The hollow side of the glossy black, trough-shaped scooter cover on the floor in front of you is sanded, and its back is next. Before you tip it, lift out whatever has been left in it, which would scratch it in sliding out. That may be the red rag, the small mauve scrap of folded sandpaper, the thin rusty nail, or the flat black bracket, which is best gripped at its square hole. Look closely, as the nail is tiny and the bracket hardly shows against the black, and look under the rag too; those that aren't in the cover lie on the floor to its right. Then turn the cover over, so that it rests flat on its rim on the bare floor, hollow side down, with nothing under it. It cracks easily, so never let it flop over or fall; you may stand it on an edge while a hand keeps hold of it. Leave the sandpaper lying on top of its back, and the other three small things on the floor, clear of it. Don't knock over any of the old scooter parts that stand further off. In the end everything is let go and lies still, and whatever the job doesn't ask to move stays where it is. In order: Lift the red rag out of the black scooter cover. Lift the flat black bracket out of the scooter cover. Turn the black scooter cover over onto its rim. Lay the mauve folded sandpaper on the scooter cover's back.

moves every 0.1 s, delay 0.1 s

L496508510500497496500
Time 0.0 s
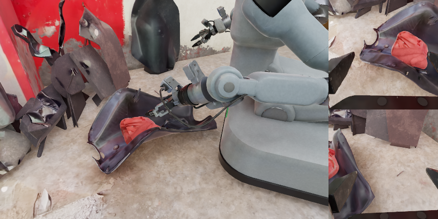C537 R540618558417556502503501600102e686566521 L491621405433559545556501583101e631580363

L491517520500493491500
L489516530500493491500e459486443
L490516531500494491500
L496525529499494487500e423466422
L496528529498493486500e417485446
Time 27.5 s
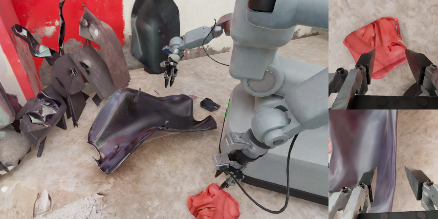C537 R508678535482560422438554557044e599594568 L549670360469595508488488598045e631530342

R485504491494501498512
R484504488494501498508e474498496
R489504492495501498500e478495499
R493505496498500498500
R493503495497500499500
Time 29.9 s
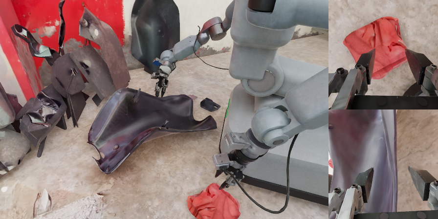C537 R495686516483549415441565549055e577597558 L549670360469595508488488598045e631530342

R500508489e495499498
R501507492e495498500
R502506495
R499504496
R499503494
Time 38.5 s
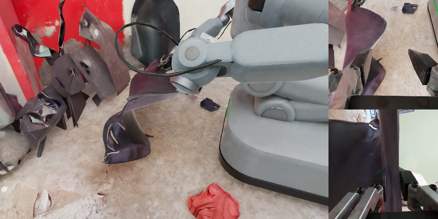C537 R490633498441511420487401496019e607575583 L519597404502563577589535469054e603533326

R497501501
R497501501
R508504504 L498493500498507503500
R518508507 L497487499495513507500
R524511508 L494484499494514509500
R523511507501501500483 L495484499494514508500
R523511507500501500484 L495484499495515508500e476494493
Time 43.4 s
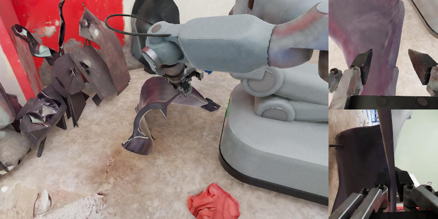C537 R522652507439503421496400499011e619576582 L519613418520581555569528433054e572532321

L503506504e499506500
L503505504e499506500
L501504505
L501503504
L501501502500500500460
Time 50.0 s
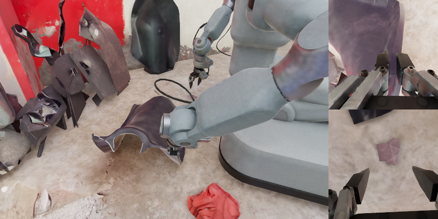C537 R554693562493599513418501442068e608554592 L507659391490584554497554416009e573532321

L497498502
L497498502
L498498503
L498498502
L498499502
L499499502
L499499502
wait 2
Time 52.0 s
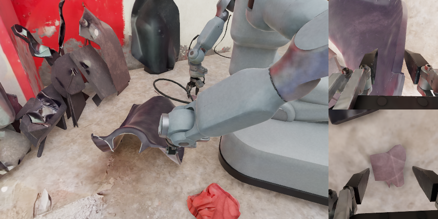C537 R552714563499600500418499443062e600565588 L506657391489583555497555416038e574532321

R500500500500500500460 L503471480500499501500
R500500499500500500460 L504471481500500502500
R500500499500500500460 L503483488
R500500499500500500460 L504486489501499503500e515488503
L507484488501500504500e519486504
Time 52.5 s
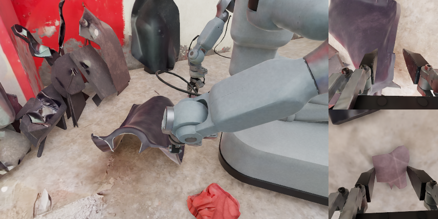C537 R553715563499600500418500443049e600566588 L508646383487583555495555417038e588530322

L508486484500500503500
L504491493
L504494493500499501500
L505493493501500502500
L505493492
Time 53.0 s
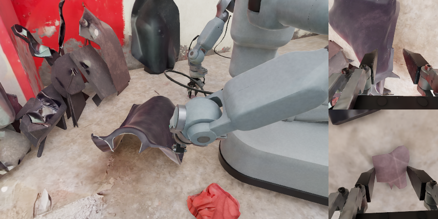C537 R553715563499600500418500443049e600566588 L510640379483581556493556417038e595526324

L503495493500499502500
L503496494
L503496495500500501500
L502496496
L503496495500500501500
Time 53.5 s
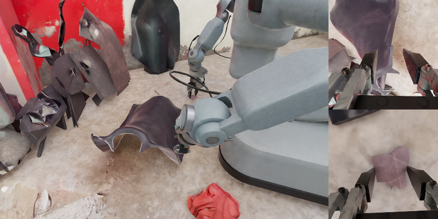C537 R553715563499600500418500443049e600566588 L511637376481580557491556418038e599524325

L503496495
L502498496
L501500498
L502501498
L502501498
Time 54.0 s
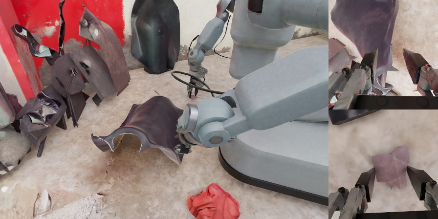C537 R553715563499600500418500443049e600565588 L512636375480580557490556418038e601524325

L502501498
L501501499
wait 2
R496478496
R492456491499502500490
R477452478497504501490
R468459467496505501490
R465463462496506502490
R465463464497506502490e495504498
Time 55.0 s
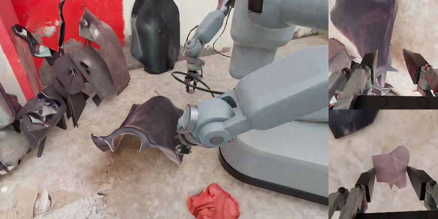C537 R544695552501600497413499450049e601560590 L512636375480580557491556418038e601524326

R468465465496506501490e493506497
R469467465496506501490
R474473473497504501490
R475477475497503501490
R478481478498504500490
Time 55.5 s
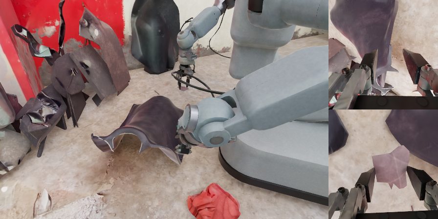C537 R531681536500600491409496459049e595562589 L512636375480580557491556418038e601524326

R477482477498504501490
R476483477498504501490
R476485477498504501490
R475487476498504501490e483514490
R476489477499504500490e483515489
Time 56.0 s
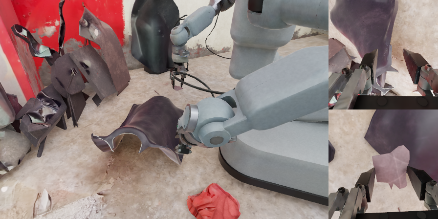C537 R521673525499599488406495465049e587565586 L512636375480580557491556418038e601524326

R475492475498504500490
R475493475498503500490
R475493478499504501490
R474492477498504501490
R475493477498504500490
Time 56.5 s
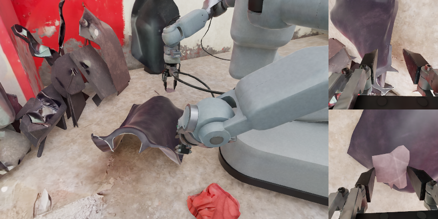C537 R510670512499599485404494472049e577571580 L512636375480580557491556418038e601524326

R474493477499504500490
R474493477499504500490
R474493477498504501490
R474493477498504501490
R474493476498504500490
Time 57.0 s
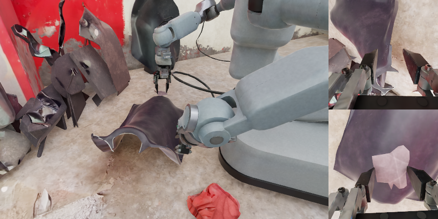C537 R498666499498598482403494478049e566575572 L512636375480580557491556418038e601524326

R476494478498504500490
R482505485499503500490
R488514490
R493517492
R495515494500501500490
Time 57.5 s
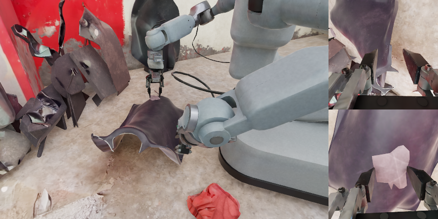C537 R490668489497598479402493482049e558578564 L512636375480580557491556418038e601524326

R496512496
R497509497
R498508498
R499508499
R499508501
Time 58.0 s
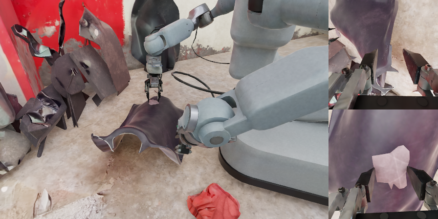C537 R488673486497598479402493483049e557580560 L512636375480580557491556418038e601524326

R499508501
R499508500
R500507500
R500504501
R500501501
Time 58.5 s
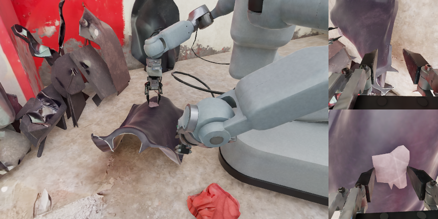C537 R488676486497598479402493483049e557582559 L512636375480580557491556418038e601524326

R499501501
hold
R500500501500501500517
R500500501500501500517
R500500500500500500514
R500500501500500500505
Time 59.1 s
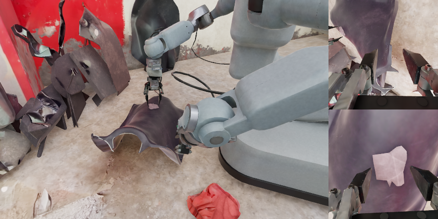C537 R488676486497598479402493484062e557581559 L512636375480580557491556418038e601524326

hold
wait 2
R501479505
R502458510500500501500
R502448515497500507500
R508450517495500511500
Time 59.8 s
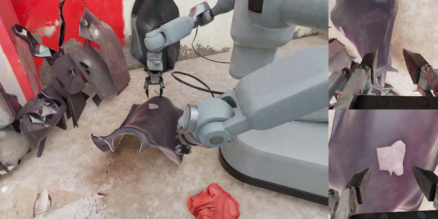C537 R489663490493597478402490484065e561577566 L512636375480580557491556418038e601524326

R515454521494500511500
R515454517493500512500
R509472509496500508500
R505490499498499502500
R502499495
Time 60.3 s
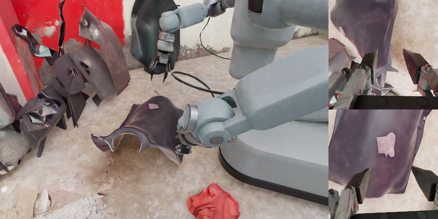C537 R493648499479594472404475487065e577571580 L512636375480580557491556418038e601524326

hold
hold
hold
hold
hold
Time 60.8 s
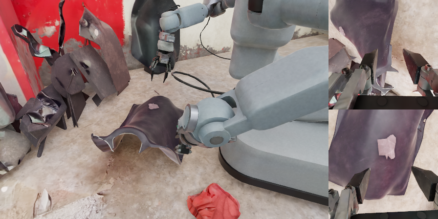C537 R494648498479593471404475487065e577571580 L512636375480580557491556418038e601524326

hold
hold
hold
hold
hold
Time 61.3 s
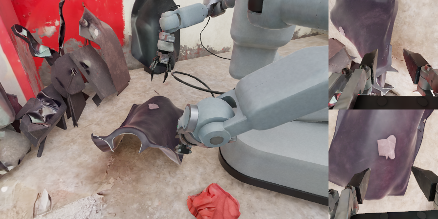C537 R494648498479593471404475487065e577571580 L512636375480580557491556418038e601524326

hold
hold
hold
hold
hold
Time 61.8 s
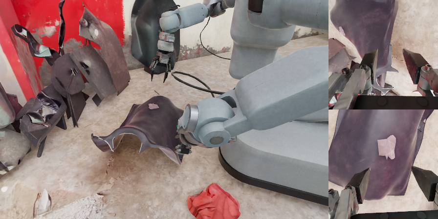C537 R494648498479593471404475487065e577571580 L512636375480580557491556418038e601524326

done
